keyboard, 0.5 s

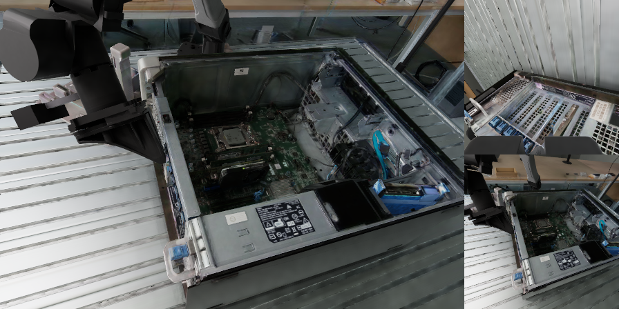R -57 350 278, 41 74 -53, -3 59 81, 0. Camera 497, 11 76 64, 99 -15 0

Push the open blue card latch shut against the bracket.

> a24 r25 s10 j1 z25
